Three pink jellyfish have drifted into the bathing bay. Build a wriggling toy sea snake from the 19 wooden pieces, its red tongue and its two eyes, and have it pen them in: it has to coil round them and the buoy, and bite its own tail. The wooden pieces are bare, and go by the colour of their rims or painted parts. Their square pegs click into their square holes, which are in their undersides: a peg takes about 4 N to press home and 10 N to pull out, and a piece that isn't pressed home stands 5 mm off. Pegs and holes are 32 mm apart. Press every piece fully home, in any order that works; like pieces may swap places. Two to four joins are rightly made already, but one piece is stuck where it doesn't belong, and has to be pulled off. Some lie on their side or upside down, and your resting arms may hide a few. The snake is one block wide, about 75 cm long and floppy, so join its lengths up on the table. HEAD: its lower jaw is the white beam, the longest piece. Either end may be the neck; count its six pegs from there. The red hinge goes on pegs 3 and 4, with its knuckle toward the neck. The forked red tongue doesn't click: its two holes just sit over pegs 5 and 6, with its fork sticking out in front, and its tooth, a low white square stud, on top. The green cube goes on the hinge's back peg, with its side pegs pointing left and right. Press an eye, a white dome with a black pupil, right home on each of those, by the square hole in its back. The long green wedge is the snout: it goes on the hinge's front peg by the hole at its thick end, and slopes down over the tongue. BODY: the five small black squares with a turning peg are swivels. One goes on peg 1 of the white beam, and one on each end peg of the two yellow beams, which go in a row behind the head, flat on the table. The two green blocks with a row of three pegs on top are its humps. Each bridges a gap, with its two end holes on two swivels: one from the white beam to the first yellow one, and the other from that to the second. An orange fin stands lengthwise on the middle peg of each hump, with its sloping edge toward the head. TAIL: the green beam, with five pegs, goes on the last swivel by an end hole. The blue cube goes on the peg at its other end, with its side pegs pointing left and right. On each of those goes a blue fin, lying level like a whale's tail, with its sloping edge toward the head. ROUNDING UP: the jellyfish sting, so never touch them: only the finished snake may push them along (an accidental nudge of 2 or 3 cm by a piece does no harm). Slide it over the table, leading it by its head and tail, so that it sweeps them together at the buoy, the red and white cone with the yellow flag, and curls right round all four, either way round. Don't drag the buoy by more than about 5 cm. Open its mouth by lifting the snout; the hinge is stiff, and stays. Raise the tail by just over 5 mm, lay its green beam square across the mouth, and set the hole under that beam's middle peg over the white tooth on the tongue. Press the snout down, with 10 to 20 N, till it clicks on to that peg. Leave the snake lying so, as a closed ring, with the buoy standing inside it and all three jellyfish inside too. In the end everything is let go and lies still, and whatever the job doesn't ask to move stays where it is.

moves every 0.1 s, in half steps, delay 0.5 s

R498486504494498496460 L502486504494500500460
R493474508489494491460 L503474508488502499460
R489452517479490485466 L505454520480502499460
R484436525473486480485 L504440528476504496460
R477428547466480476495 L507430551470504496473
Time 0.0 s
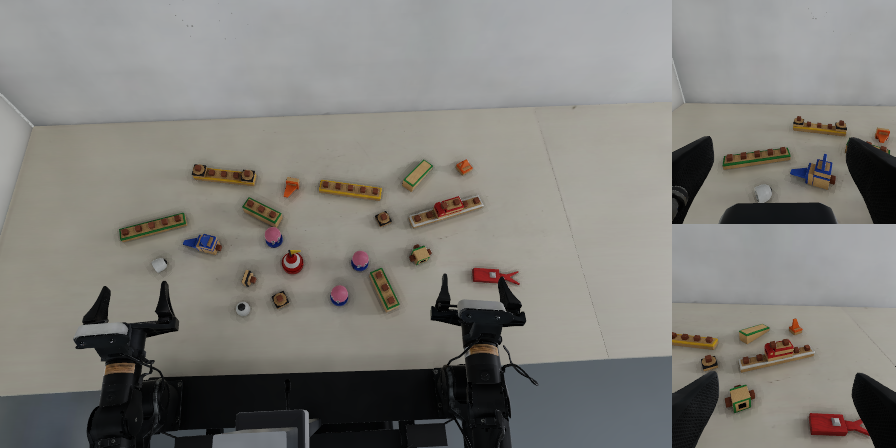C566 R573700316507528596600494494100 L414696310491517598600502509100

R470426562462476471500 L508426567464504494490
R460432582460470469500 L510434589460504495500
R456440591460468471500 L511442601460504495500
R445460605460462473500 L512462615460502497500
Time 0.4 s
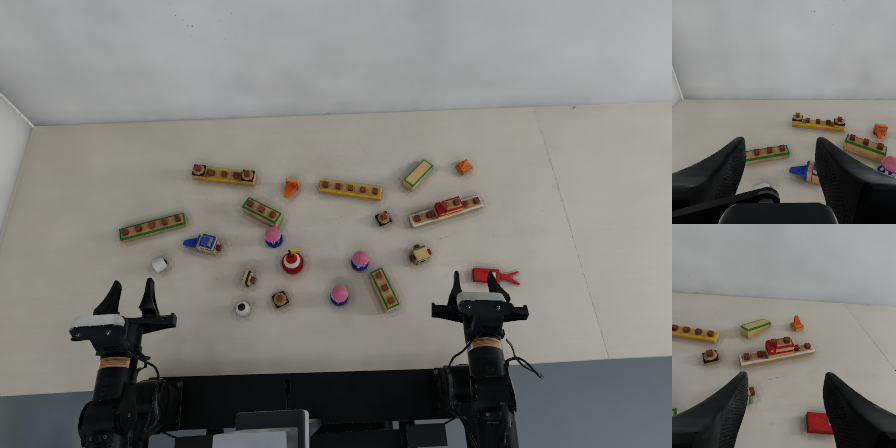C566 R572696318506535593599489498054 L414692311492524597600503508044

R440476612460460473500 L514478623460504499500
R434498620460456475500 L519500632458506499500
R430512622461454477500 L521516636458506499500
R424532617463454480500 L525536634460508499500
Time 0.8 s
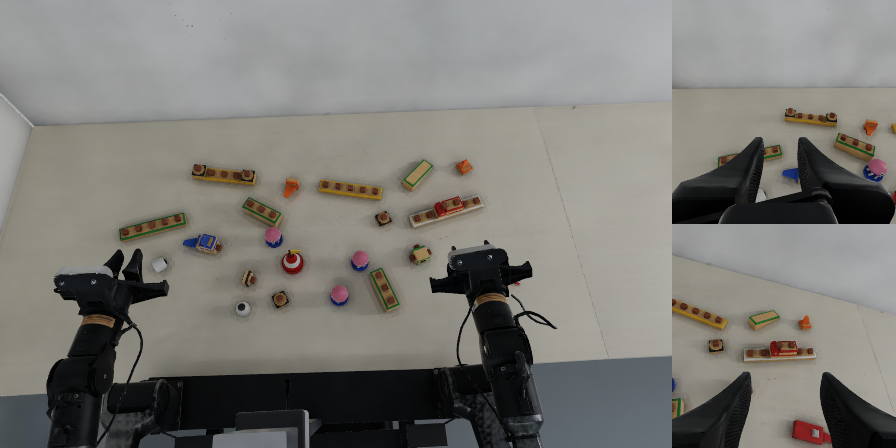C566 R567684329501555584596475515052 L415680323496543590600502503026

R420546611465452484500 L529552630460508497500
R421558601467452486500 L532564622464508498500
R422570595469452488500 L534576617464508498500
R420582585471452490500 L535590605466508498500
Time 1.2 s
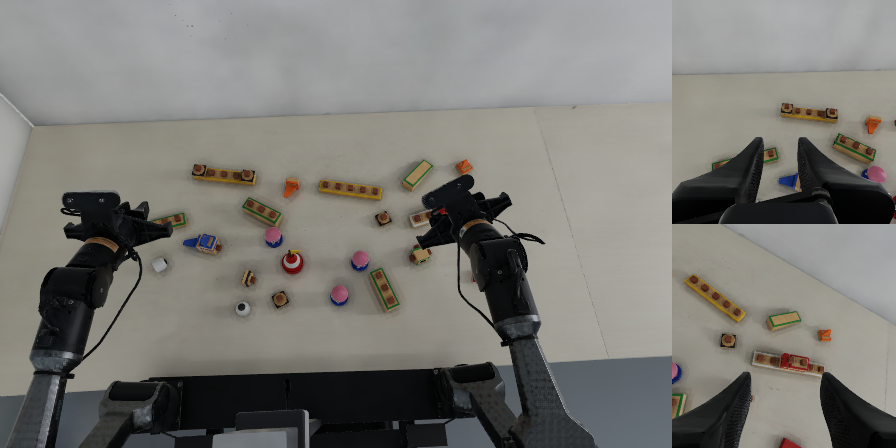C566 R558681348494574567585469542052 L417676344497563577600502501026

R421590577472452492500 L538598597466508498500
R422600565474452496500 L538608587468506498500
R424606557474452498500 L539614579468506498500
R427610543476454498500 L538620565470506498500
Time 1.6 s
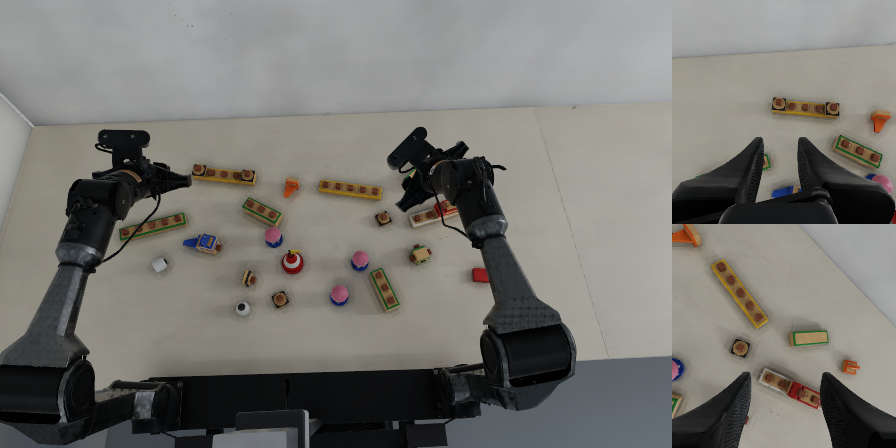C566 R545690368486587547568474568052 L421685366500579561600502497026

R430612533478456501500 L536622555472508498500
R439600520482462501500 L531608540476506498500
R447590513486466503500 L528596532480506499500
R459572507490474503500 L525578522484504499500
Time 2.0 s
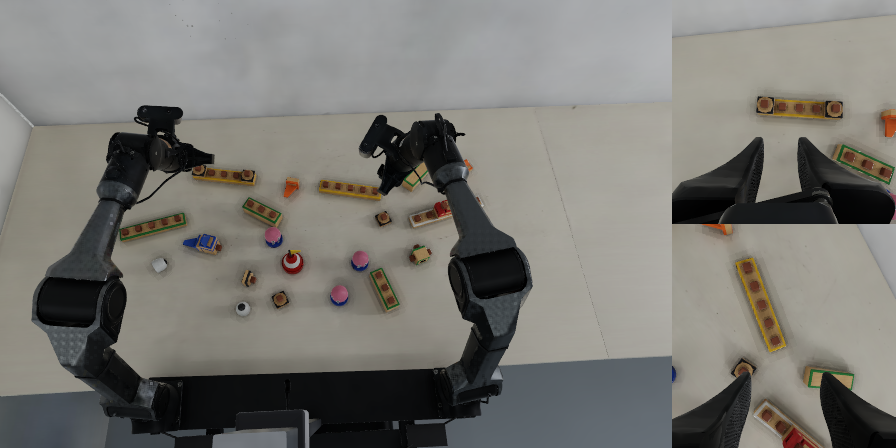C566 R533707381480594528547484587052 L426702382502589545600502493026

R466558504492480503500 L521564515488504497500
R474546502496488502500 L517550511492502497500
R478538501498492502500 L513542511
R484522501 L511526509
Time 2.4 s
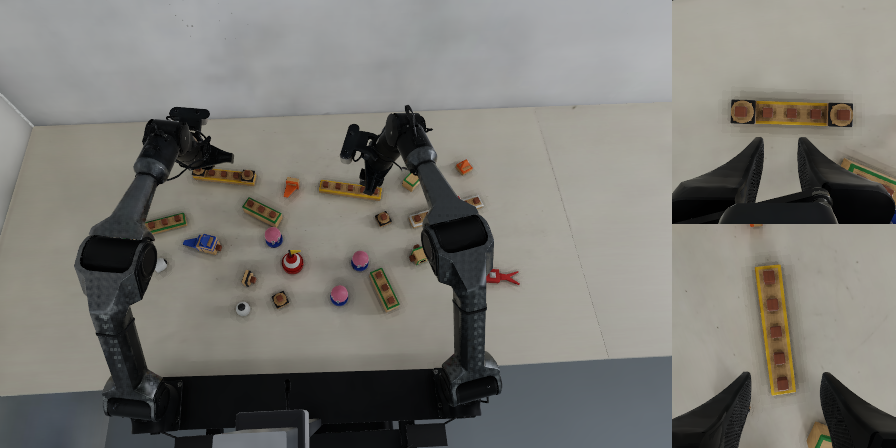C566 R523726387476596511526496596052 L430723391503595530599500490026

R488506503 L510512507
R490496505 L510500507
R492494505 L510496507
R492494505 L510498507
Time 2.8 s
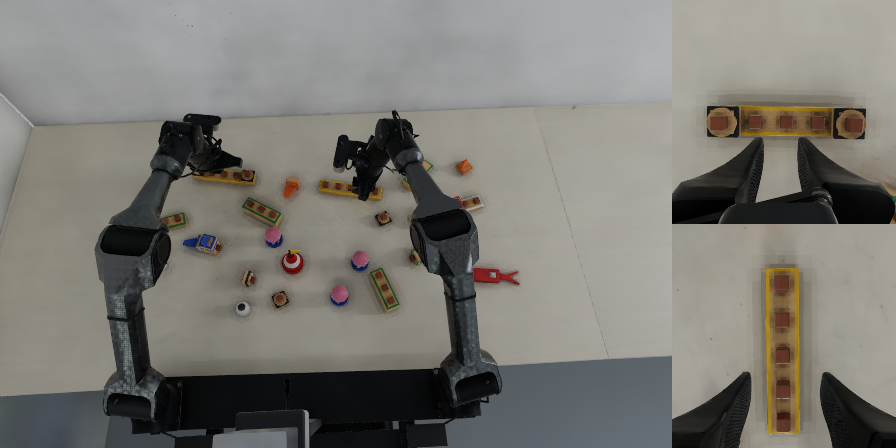C566 R518737388474597503517501599052 L432734394503597524599500488026

R492494505 L508500505
R492494505 L506500502
R494496504
R498498502
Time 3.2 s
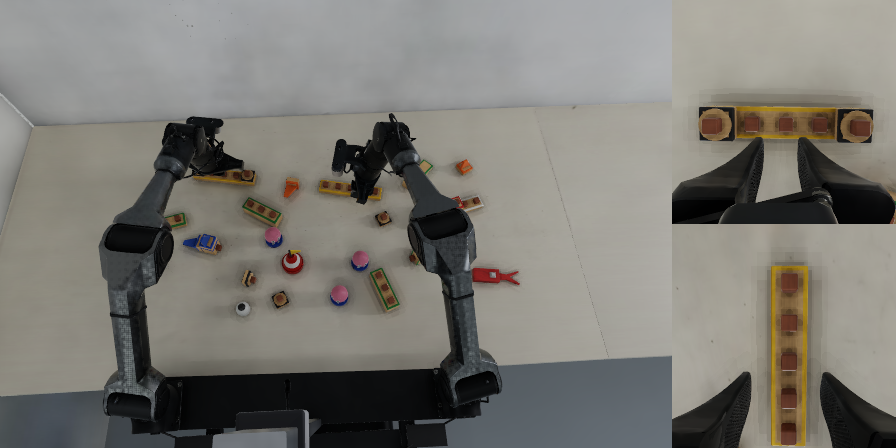C566 R518740387474597501516503599052 L432736394503597523599500488026

hold
hold
hold
R498516500
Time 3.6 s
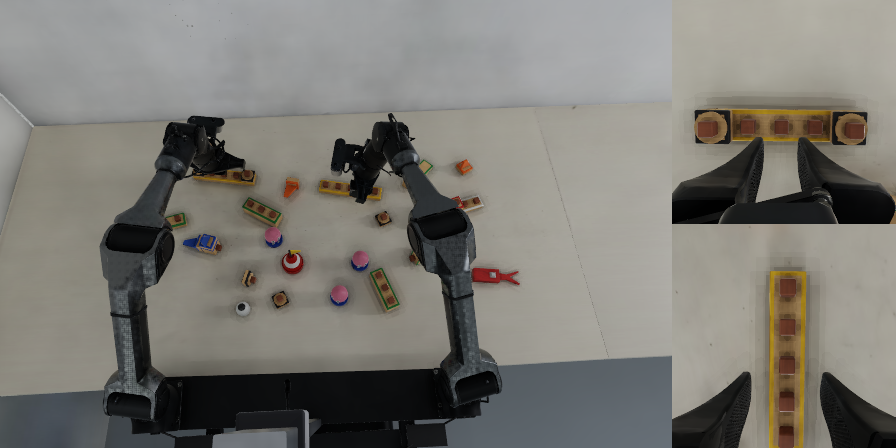C566 R517739388474596503515502599052 L433736394504597523599499488026

R496534500
R492546499
R490554497
R492544495
R494534496
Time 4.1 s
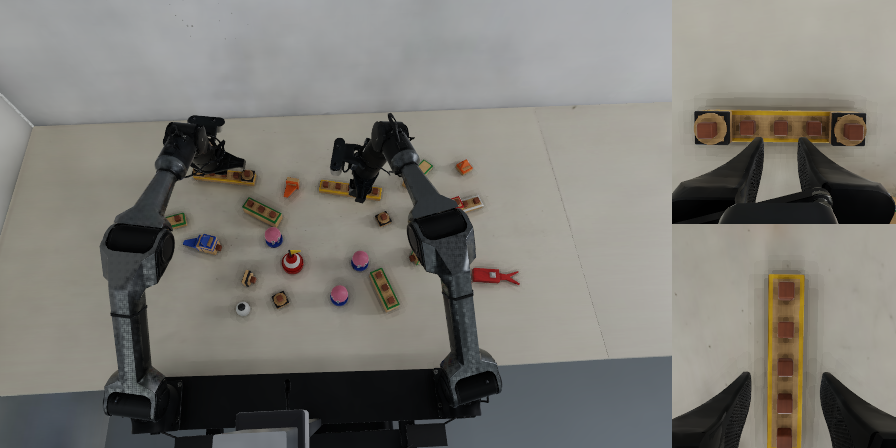C566 R517739388473596503515501599052 L433736395504597524599499488026

R498520494
R500514494
R500510494
R500510494
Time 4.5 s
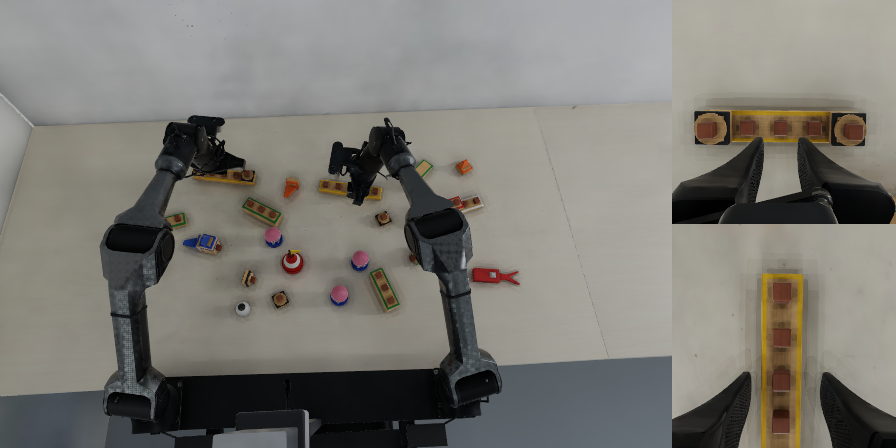C566 R515745389473596504515500599052 L433736395504597524599499488026

R500510494
R500508494
R500508494496502498460
R500506496498502498460
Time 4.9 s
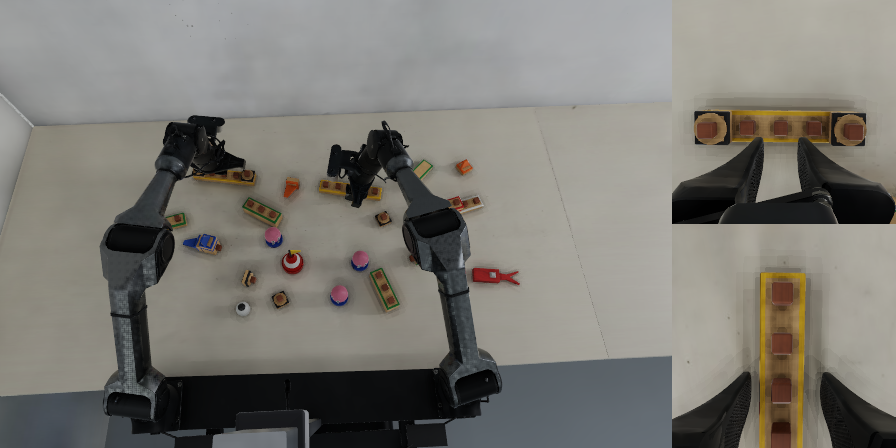C566 R515747389473596504515500599052 L433736395504597524599499488026

R502504498498502498463
R502502498498500498469
R502502498498500498469
R502502498498502498469
hold
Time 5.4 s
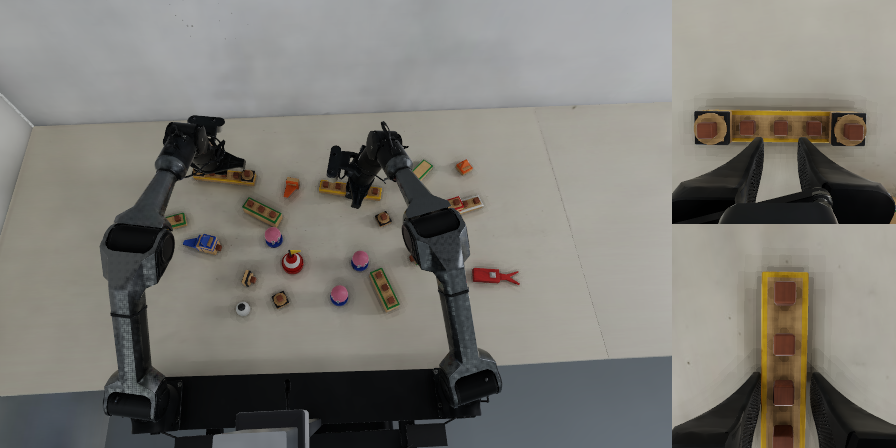C566 R514748388473596503515501599034 L433736395504597524599499488026

hold
hold
hold
hold
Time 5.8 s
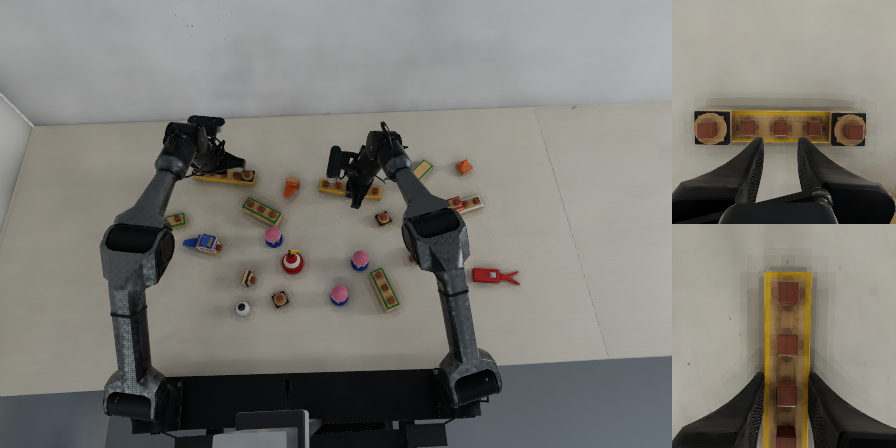C566 R514748388473596503515501599031 L433736395504597524599499488026

R500480498
R498460498
R485432483500498502490
R470404470502496504490
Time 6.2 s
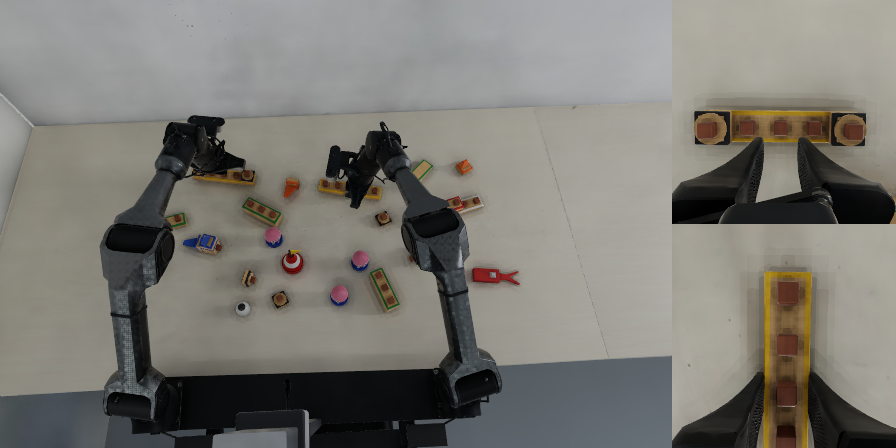C566 R514748388474596503516501599031 L433736395504597524599499488026

R451380449504494504490
R441372430504492504490
R438380410502492504490
R441390398500492506490
R446412380500492506490
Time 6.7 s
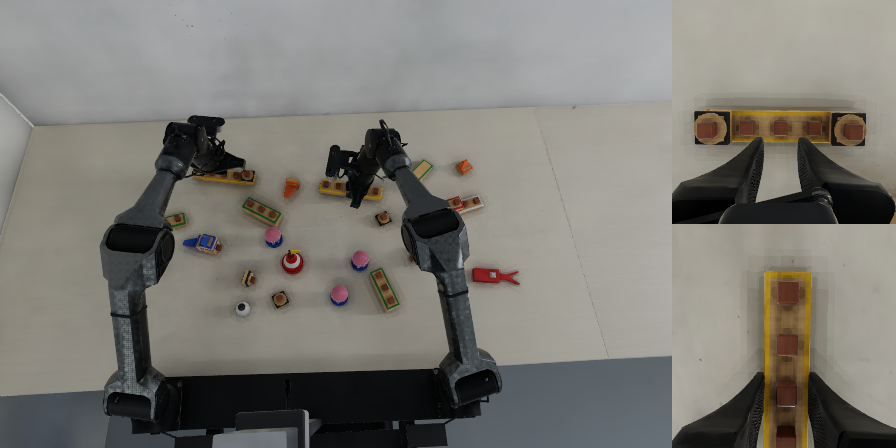C566 R514744387475597501516503599031 L433736395504597524599499488026

R450432370500492506490
R457458361502492506490
R463474361504492506490
R477482360506492506490
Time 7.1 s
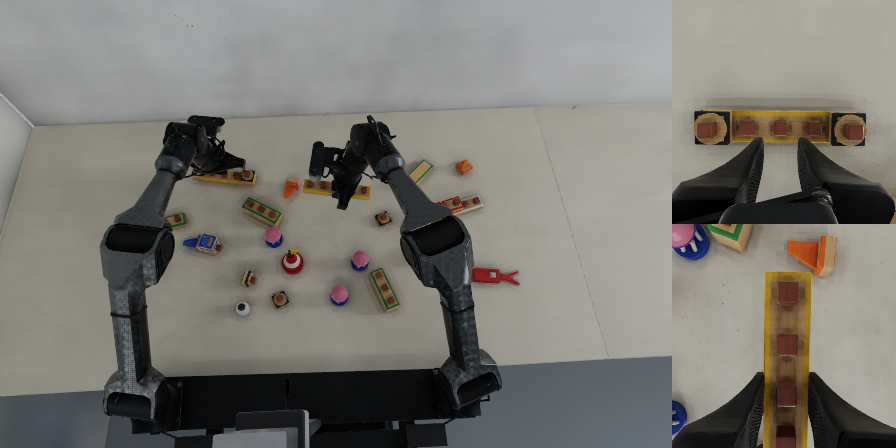C566 R505726376474596501512502599031 L433736395504597524599499488026

R489484359506492506490
R501500362505494508490
R509514366503494508490
R516542377503494508490
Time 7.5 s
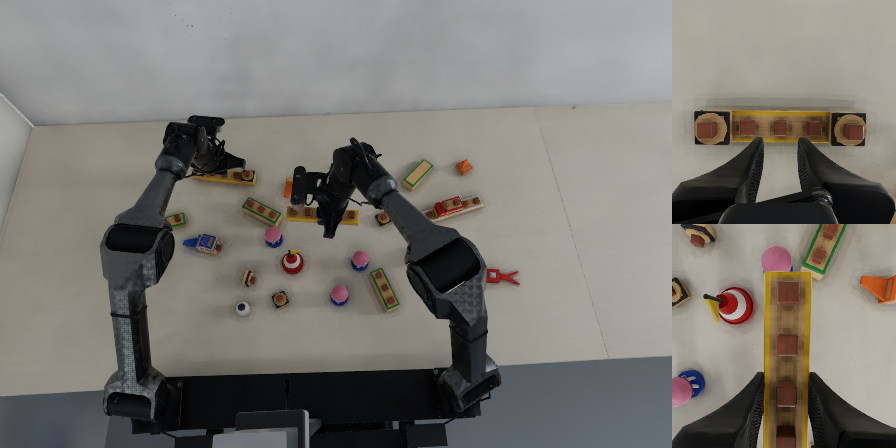C566 R498717353474597497506505600031 L433736395504597524599499488026

R522560385503494508490
R529574398503496508490
R534580408505498508490
R533576430505498508490
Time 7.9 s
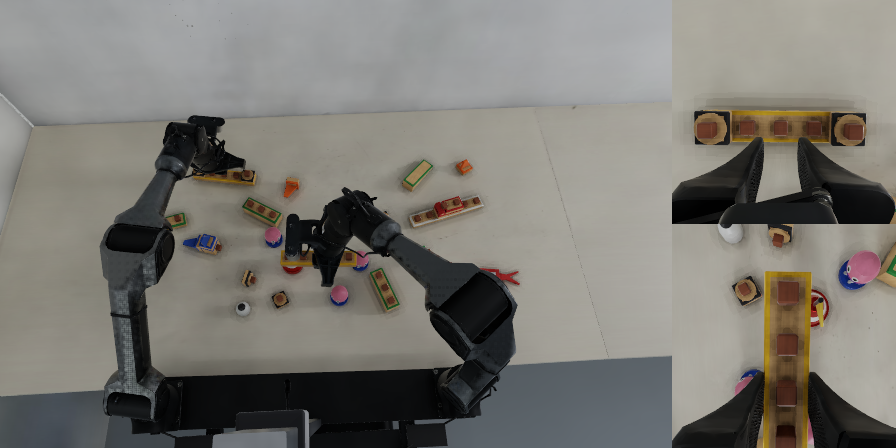C566 R498719325475597496499504600031 L433736395504597524599499488026

R530572448508498507490
R516558473508498507490
R507552490508500507490
R502542502506500504490
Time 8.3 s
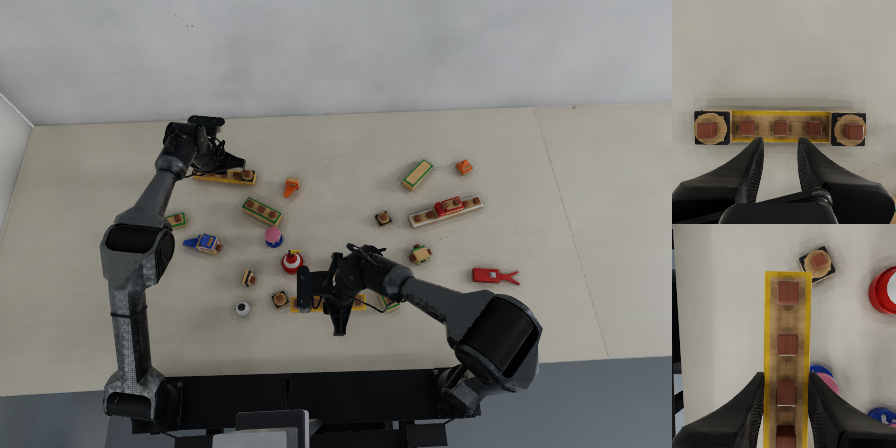C566 R503730307475597494496505600031 L433736395504597524599499488026

R504536506506502502490
R504520506
R502508504
hold
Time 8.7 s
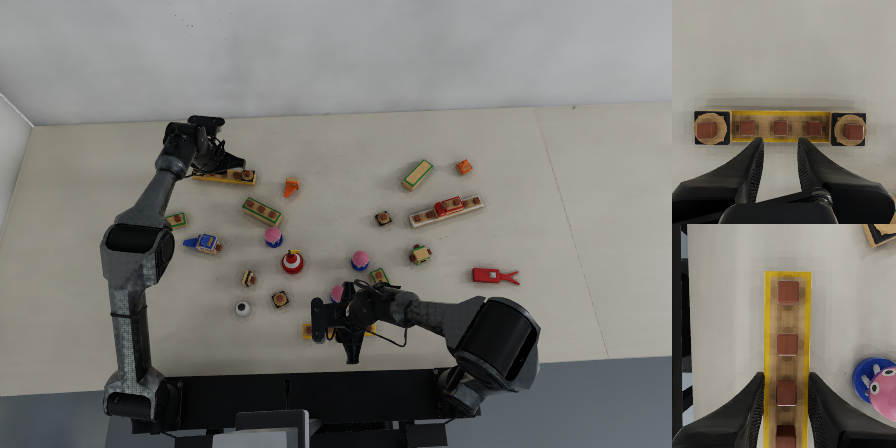C566 R509742297474596495495504600031 L433736395504597524599499488026

hold
hold
hold
hold
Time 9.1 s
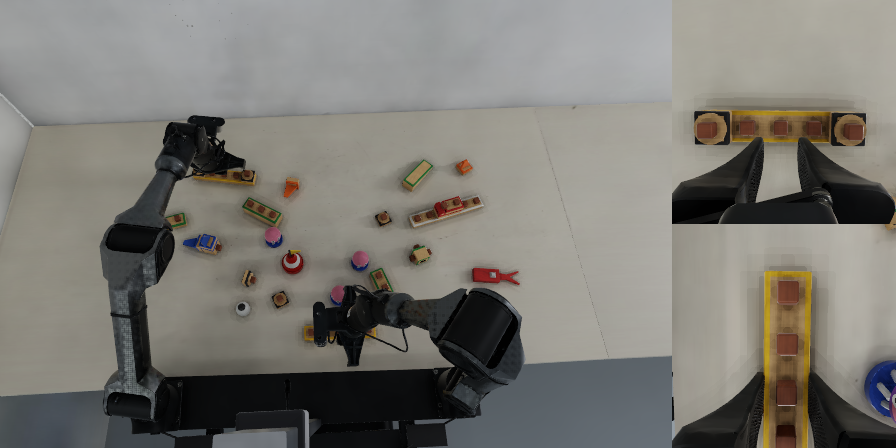C566 R509748298473596496495503600031 L433736395504597524599499488026

hold
R502500502502500500516 L500518504
R502500502502500500516 L501536508498502500500
R502500502502500500513 L501548510
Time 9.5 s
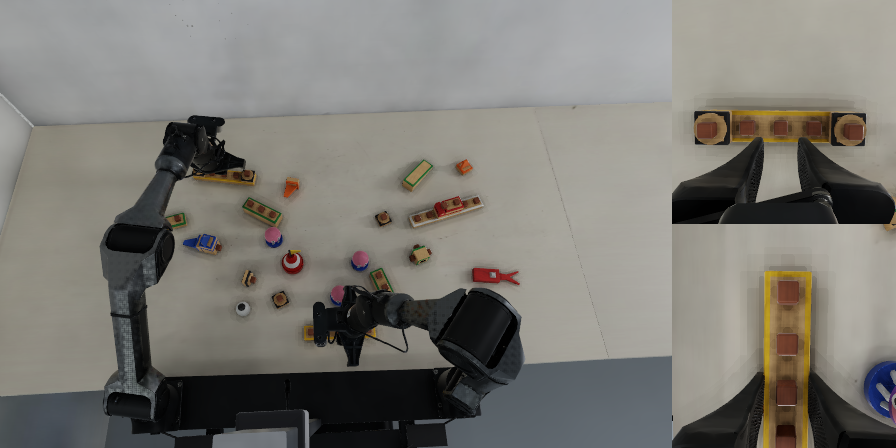C566 R509748298473596497495502600031 L433736395504597524599499488026

L503552512
R498486500 L501538510
R494472498498498502500 L501524510
R496456498 L502510506
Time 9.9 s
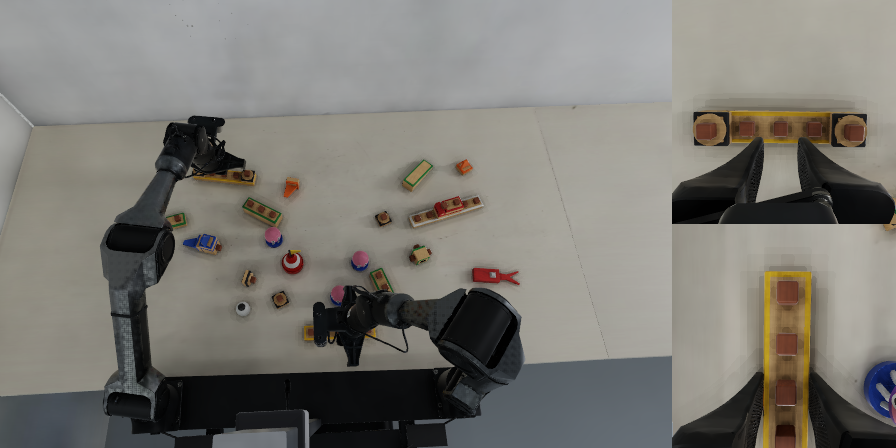C566 R509748298473596497495502600039 L433737395504597524599499488026

R496444498 L502502504
R498442502
R500444504500502500500
R500450504
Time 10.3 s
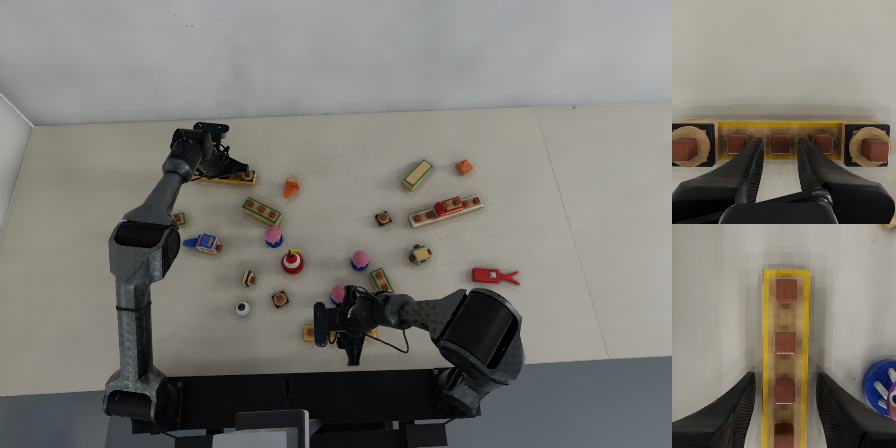C566 R509747298473596498495501600046 L433745396504597522599499487026

R500452504
R500468504 L500498500500500500474
R500480504 L500498500500500500474
R498488504 L500500500500500500488
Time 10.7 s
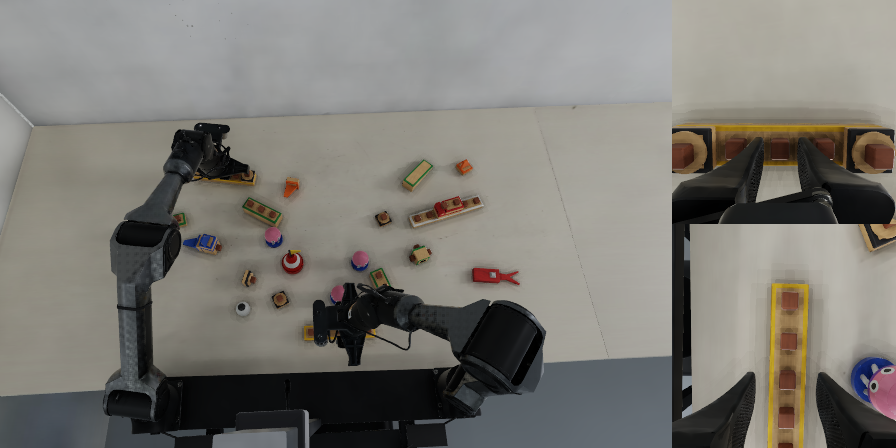C566 R509740297472596497494501600046 L433746397504597522599499487026

R498490504 L500500500500500500488
R498490504 L500498500500500500488
R498490504
R498492504
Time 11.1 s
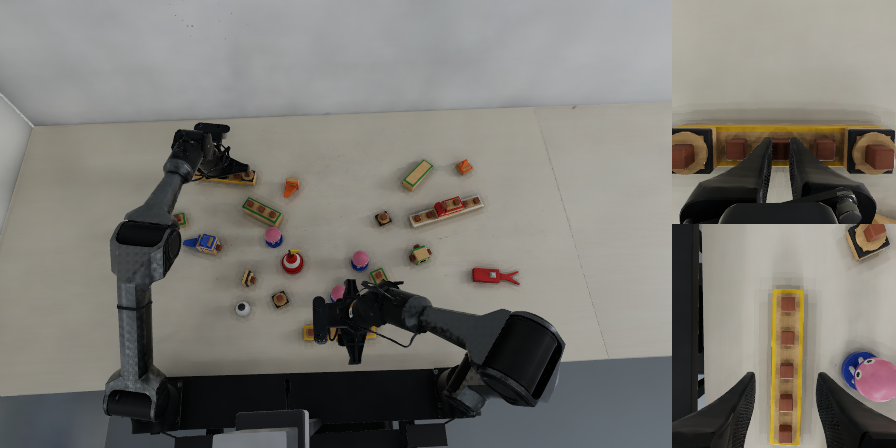C566 R509734297472596497494501600046 L434746397504597523599499487013

R498494504
hold
hold
hold
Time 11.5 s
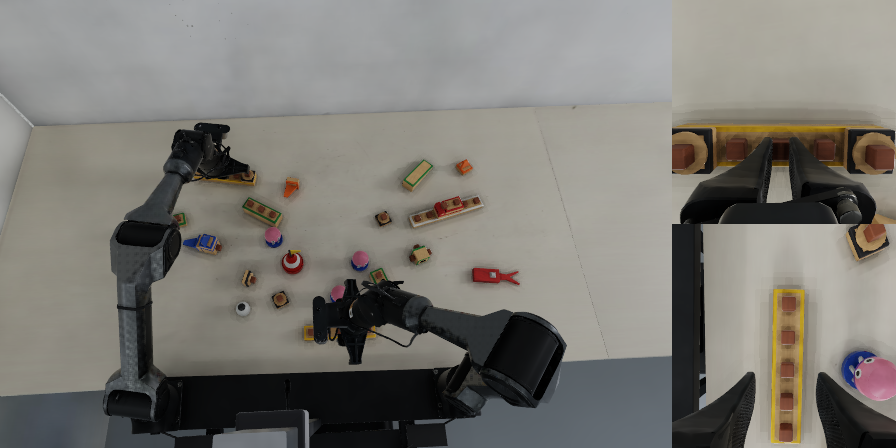C566 R509734297472596497494502600046 L434746397504597523599499487013

hold
R497498522502496498506 L500480500
R491496542504492496506 L500458498
R489494573507486492500 L509426493500498500490
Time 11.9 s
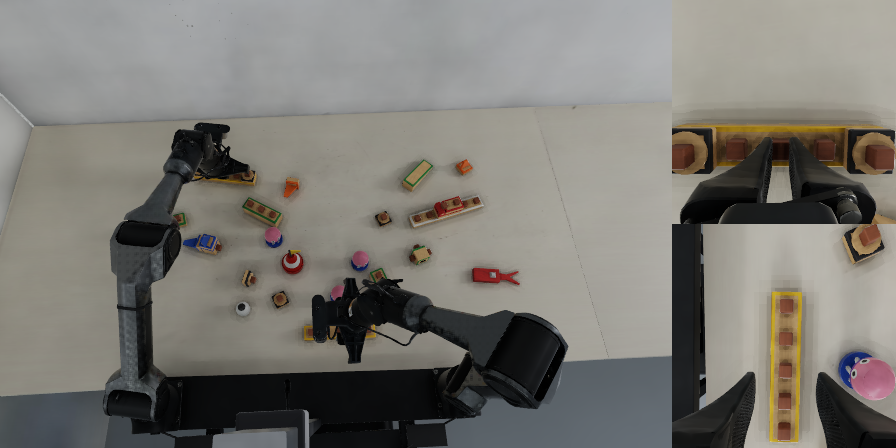C566 R509733298472596497495501600046 L434746397504597523599499487013

R492496594507482490500 L517400487504498500490
R504498619507478486500 L538380474506496498490
R515500633505474486500 L553372461508494499490
R531504640505474484500 L574398435502492500490
R543506639503474484500 L588428414496490502490
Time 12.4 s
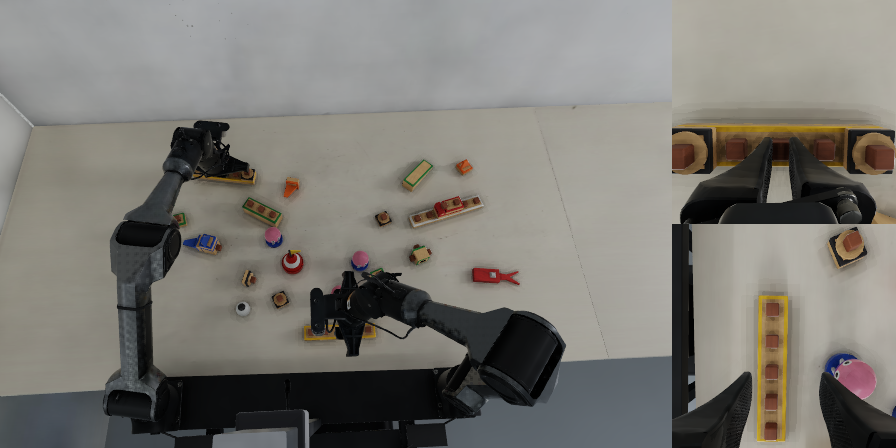C566 R507731303472596499494500600051 L434744397504597522599499487013

R559510632501474482500 L591462394492490501490
R570514627501474482500 L590480386490488503490
R582516620499476484500 L580490379492488503490
R591518612497478484500 L572492379494488506490
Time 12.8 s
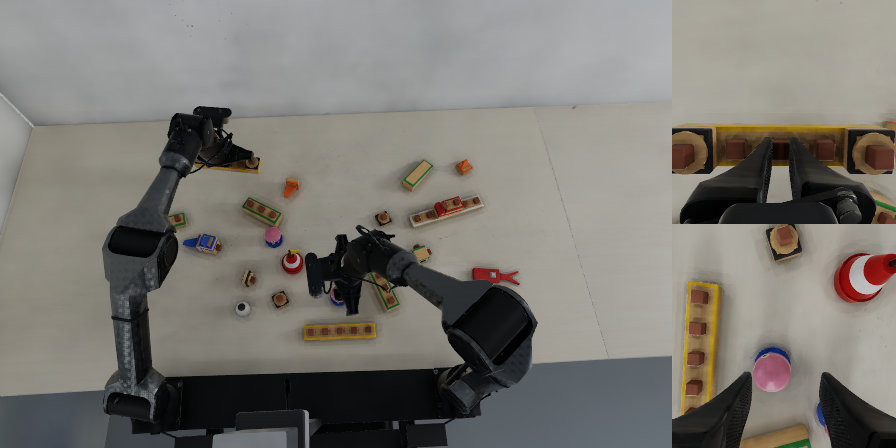C566 R507730324477597501484496599051 L441725394506596526599497488013

R588520592495480486500 L561492372498490504490
R583522576495482488500 L553492371500490504490
R567528553495486492500 L541492366502490504490
R554536538494488494500 L531492364502490504490
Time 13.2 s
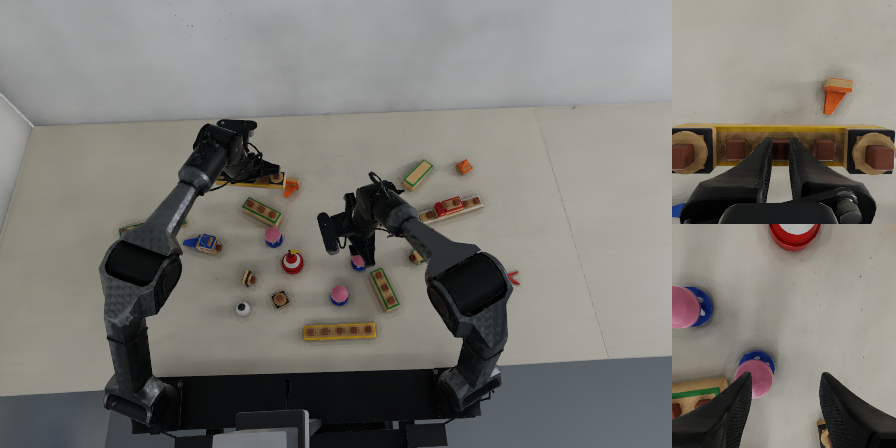C566 R516730348485599501472495596051 L458718376505597522600497492013

R531544518494492496500 L515492361504490502490
R514550507496494496500 L503492360504492502490
R504538500 L489498361506492500490
R500524500 L477502362506492500490
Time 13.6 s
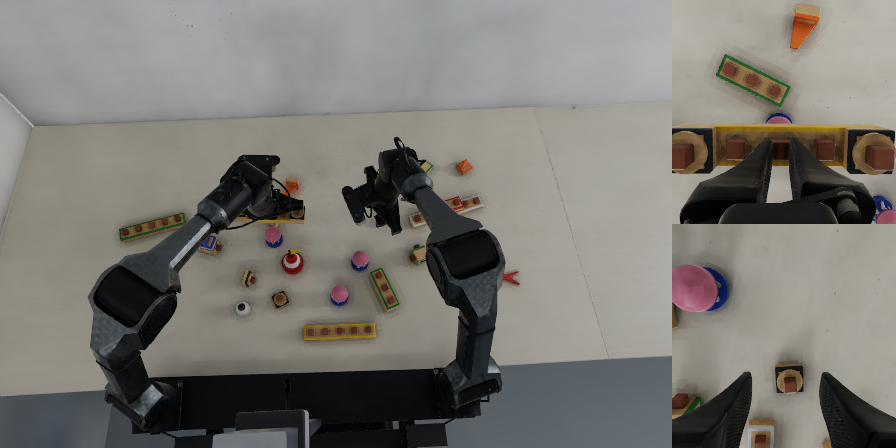C566 R530732365492600500463497593051 L470717353502598518600499497013

R498516498 L463520367508492499490
R498516496 L452536373508494499490
R498516496 L451568398508494499490
R498514496 L451594423508496499490
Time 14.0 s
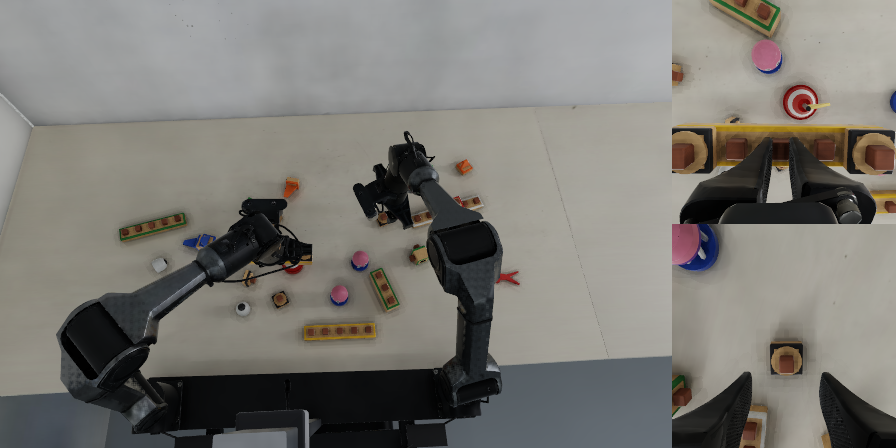C566 R536737368495600497461501592051 L474716329500598518600500500013

R498512494 L463602451506496498490
R498508496 L474598470506498496490
R498504498 L485584487
L490578493
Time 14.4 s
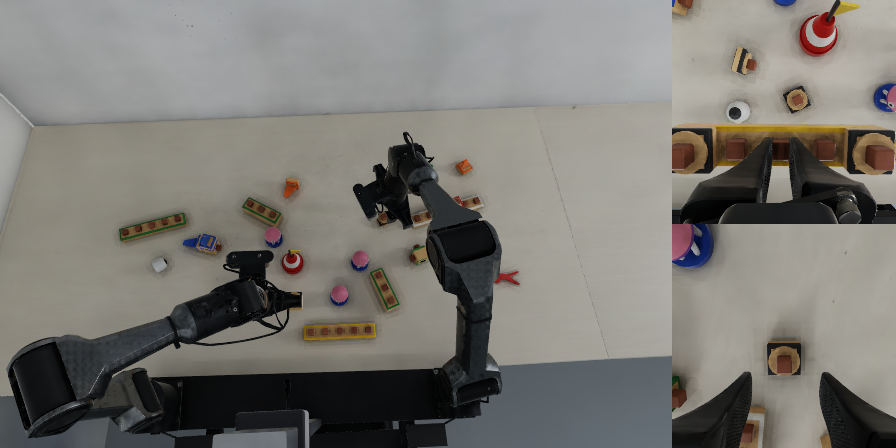C566 R536738369495600498460500592051 L469719305499598521600500503013

L492564495500502502490
L492554493
L490534495
L488520497
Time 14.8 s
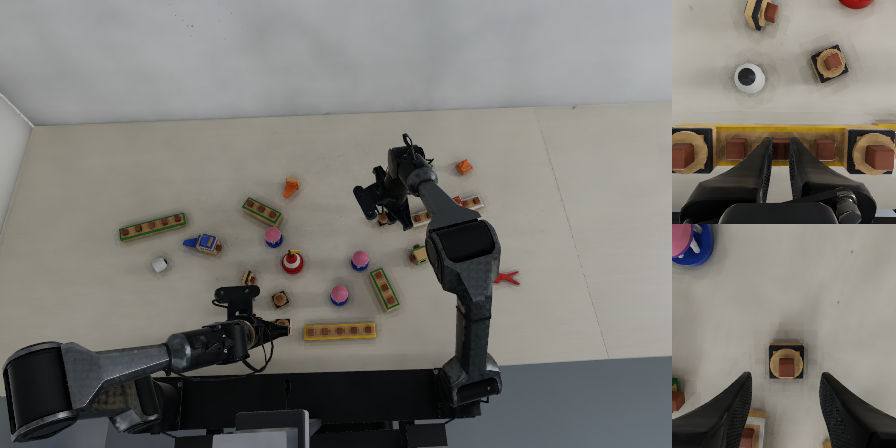C566 R536739368495600497460501592051 L463735296500597523600498505013

L488512497
L486510497
L486508497
L486508497
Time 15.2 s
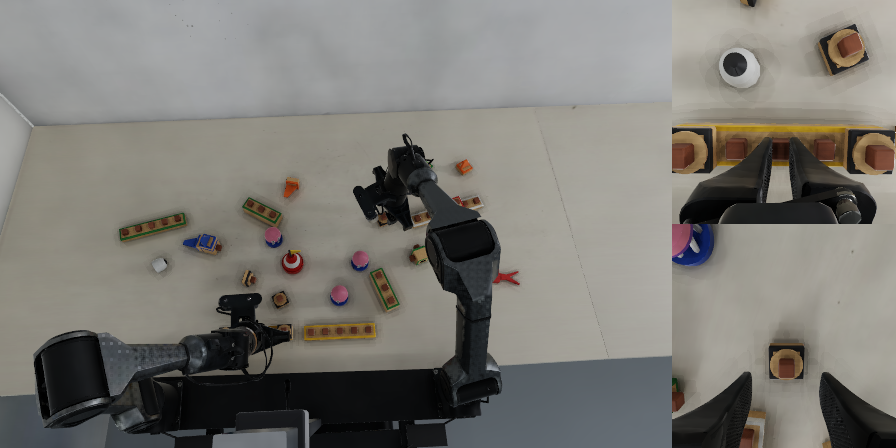C566 R536740368495600497460501591051 L463744295501597524600497505013

L488506499
L492504499
L496502500
hold
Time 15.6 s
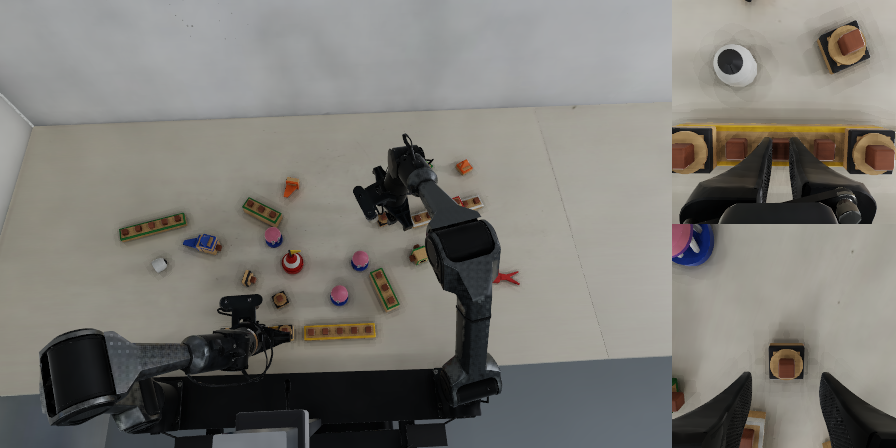C566 R536740368495600497460501591051 L463745295502597524600497505013

hold
R496516500 L498502500498500500516
R492534499500496500500 L498502500498500500516
R492544499 L498502500500500500512
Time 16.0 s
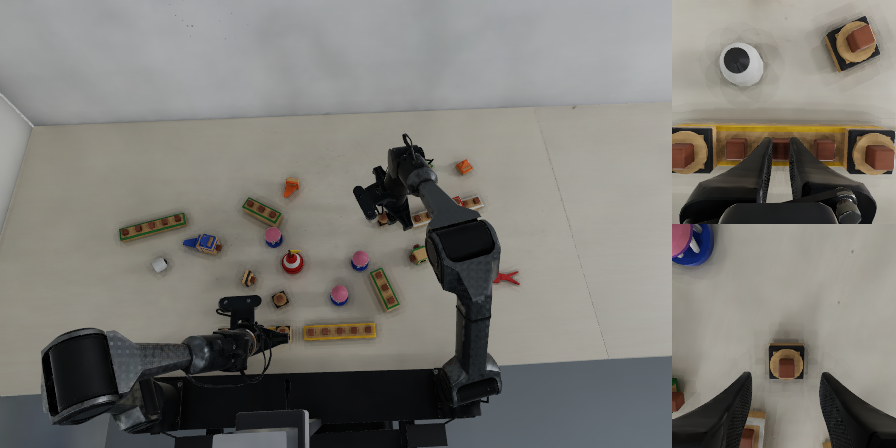C566 R536740368495600497460501591051 L462746295501597524600498504013

R494546498
R496534500 L502484502
R496524502 L502468504
R496512502 L504450504
R496506500 L504438504
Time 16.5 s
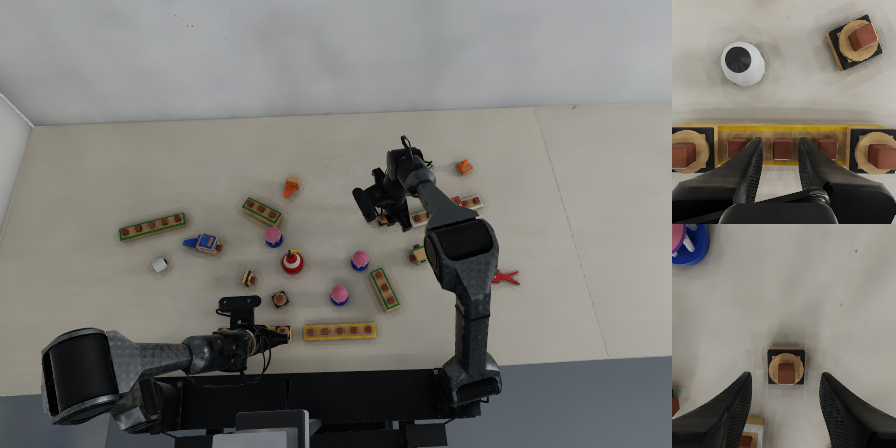C566 R536743368495600497459501591051 L462746295500597524600499504027

L502440502
L500444500
L500450500
L500454500
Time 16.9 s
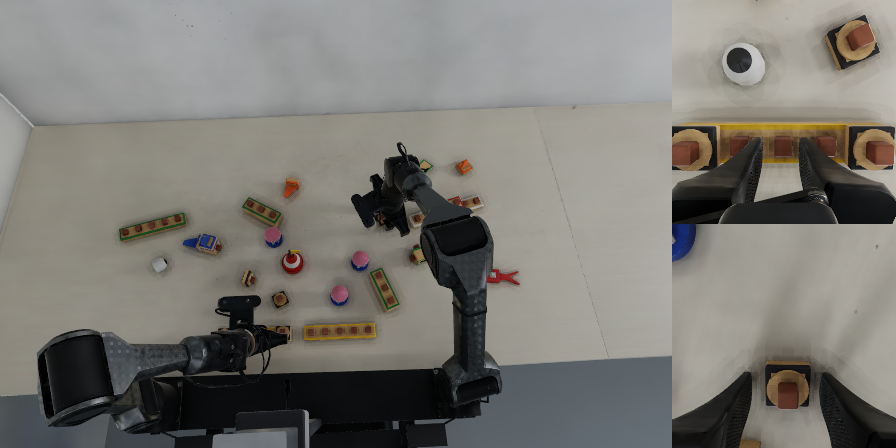C566 R535748368496600497458501591051 L462744295501597524600499503028

R498500500500500500460 L502468498
R498500500500502500460 L502480498
R498500500500502500463 L504488500
R500500500500502500470 L504488500
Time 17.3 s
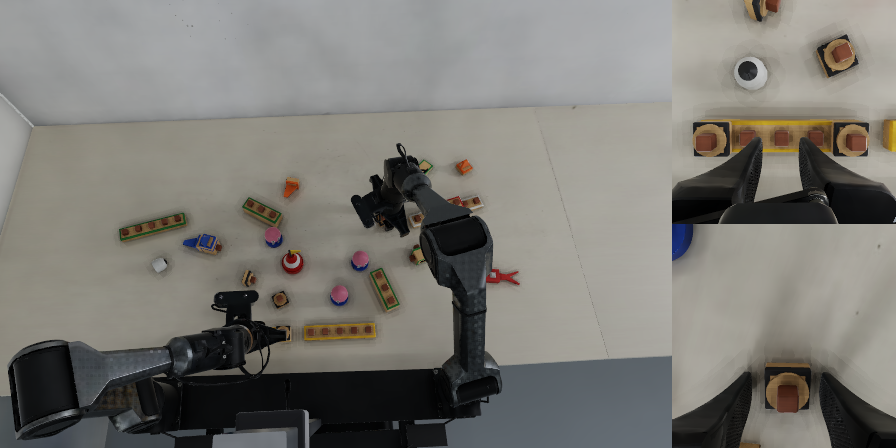C566 R535749368496600497458501591051 L462736295500597524600499503028

R500500500500500500470 L504488500
R500500500500500500470 L504488500
L504492500
L504494500
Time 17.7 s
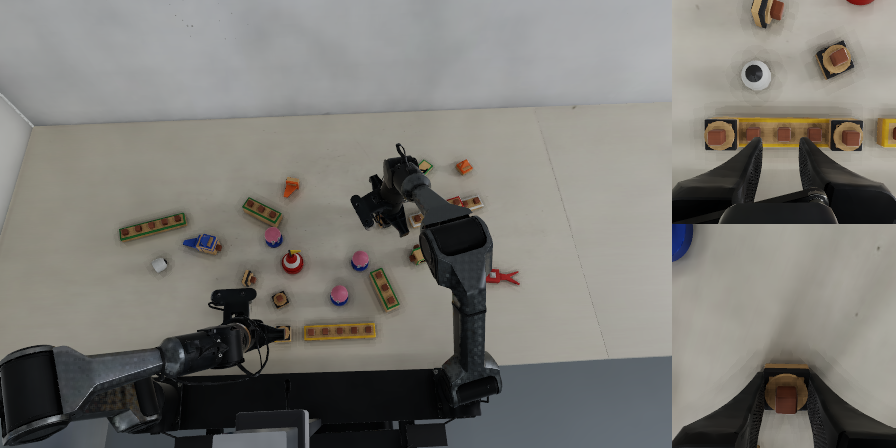C566 R535749368496600497458501591031 L461733295500597524600499504028

L502498500
hold
hold
hold
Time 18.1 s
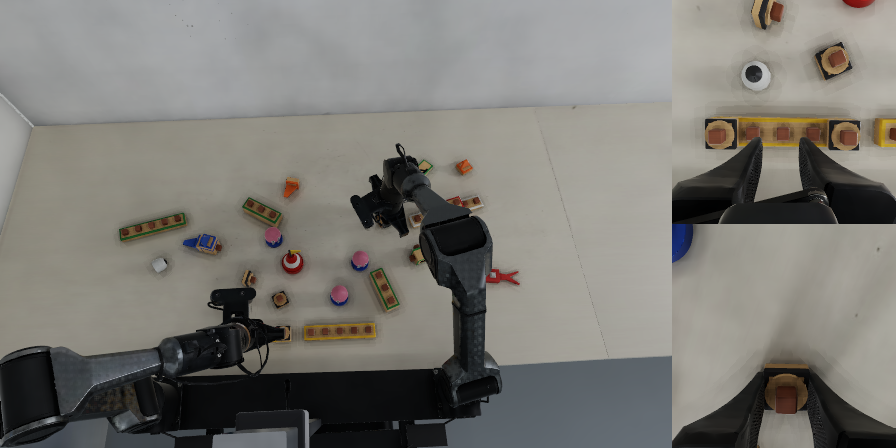C566 R535749368496600497458501591031 L462732295500597524600499504028

R500480500
R498460498
R487438483496504500490
R474418466494506498490
R458408437490512495490
R449404416488514493490
R449420392485518491490
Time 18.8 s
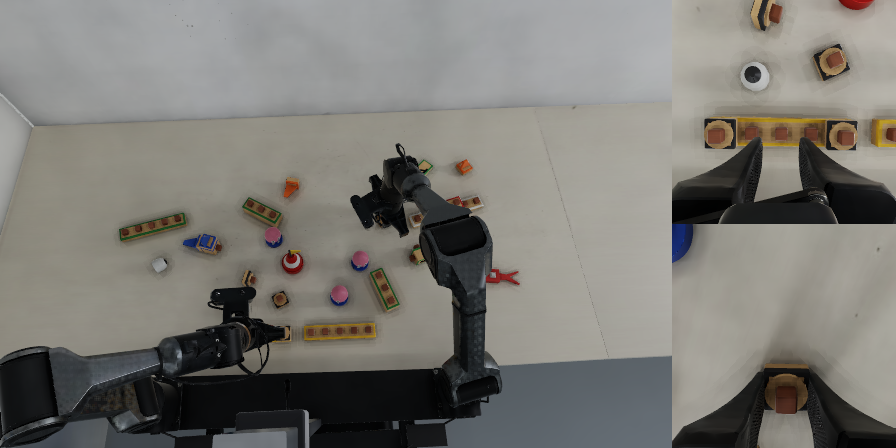C566 R535748367496600497458501591031 L462731295500597524600498505028

R454438375483520489490
R463464363481522485490
R469480358483522481490
R482490354483522479490
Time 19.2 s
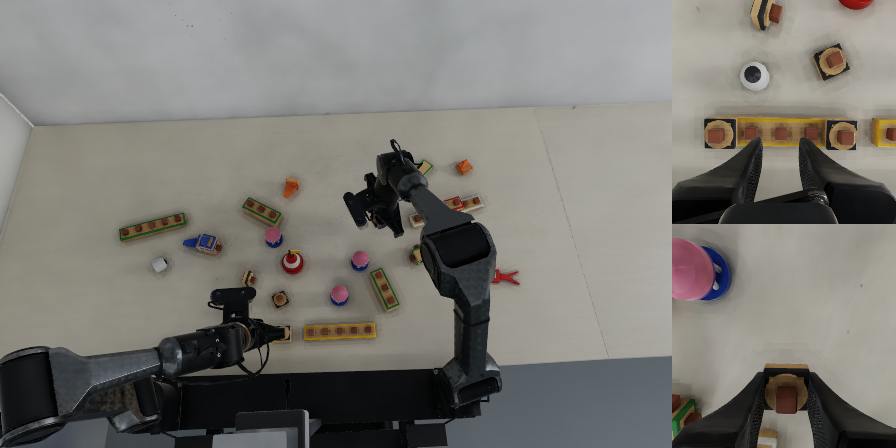C566 R530737361496600494461504592031 L462731295501597524600498505028

R492494355485524477490
R505506362490524475490
R513516369492522473490
R519526391496520476490
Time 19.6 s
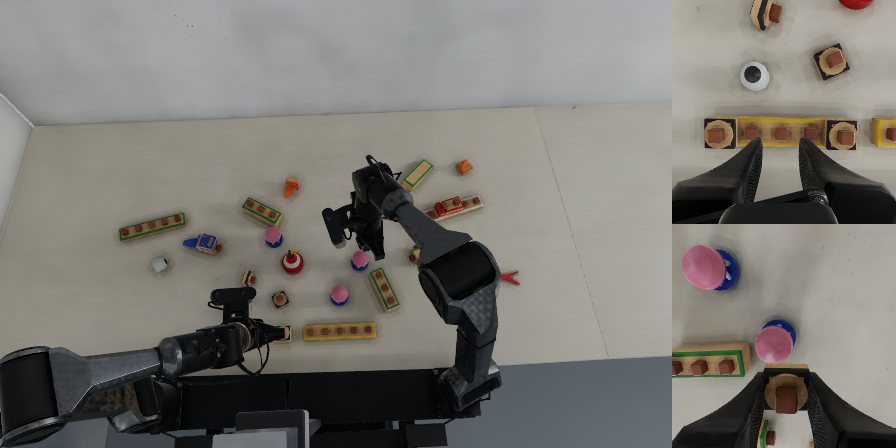C566 R521728341501599485472515595031 L462731295501597524600498505028

R518532413499516480490
R516534439503512486490
R515536455503508490490
R510536477504506496490
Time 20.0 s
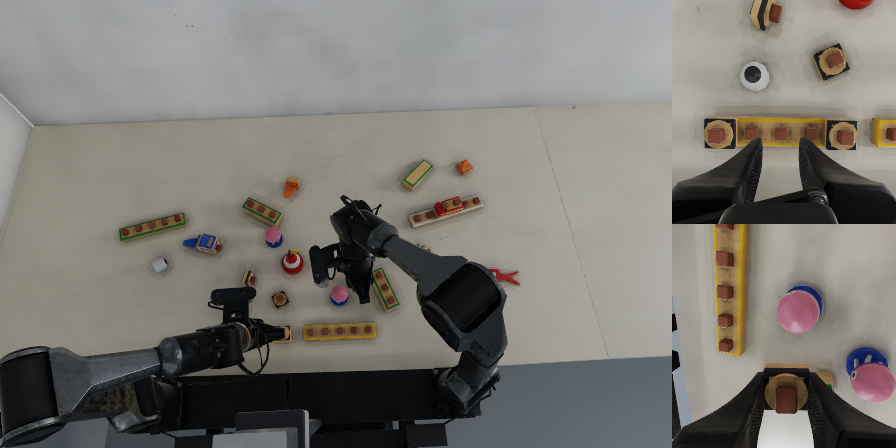C566 R519729317512596476486526596031 L462731295501597524600498505028

R505536492
R500524500
R500512500
R502504500
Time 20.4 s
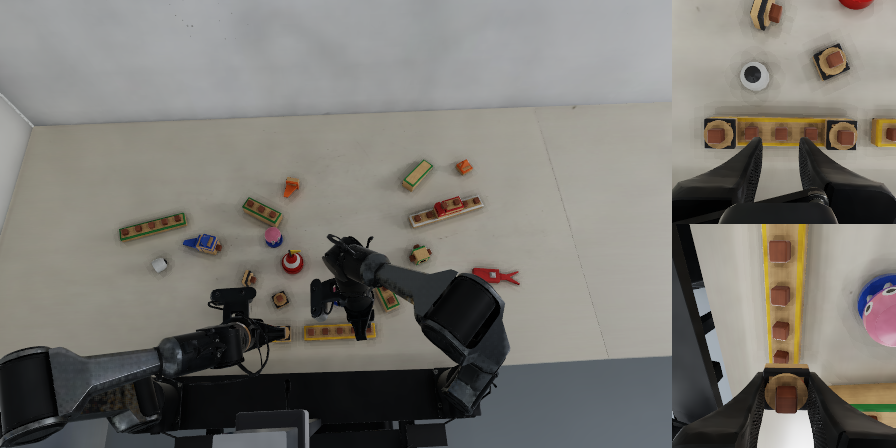C566 R522735302522594472498529596031 L462731295501597524600498505028

hold
hold
R506506498
R510510499498500498490
